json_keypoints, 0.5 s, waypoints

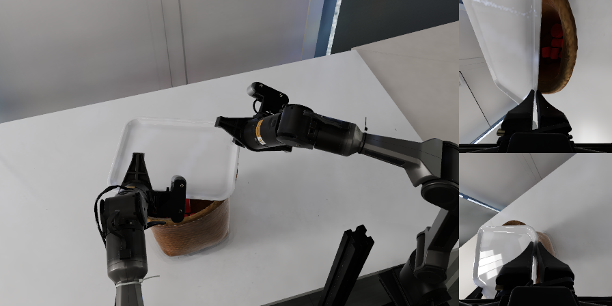R 304 22 302, 61 24 -76, -27 -84 -48, 8. L 236 247 286, 65 -13 -75, -70 29 -65, 7. Camera -333 229 1111, 59 -17 -79, -28 -96 0
{"right": {"points": [231.0, -6.3, 392.7, 307.7, 34.1, 308.5, 300.1, 10.2, 294.9]}, "left": {"points": [158.6, 262.4, 376.0, 226.7, 251.3, 276.8, 245.6, 243.4, 294.4]}}

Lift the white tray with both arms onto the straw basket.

{"right": {"points": [230.2, -7.4, 361.1, 305.3, 29.6, 274.5, 300.0, 12.8, 265.1]}, "left": {"points": [157.1, 263.5, 342.5, 227.3, 250.5, 245.6, 241.4, 244.7, 258.6]}}
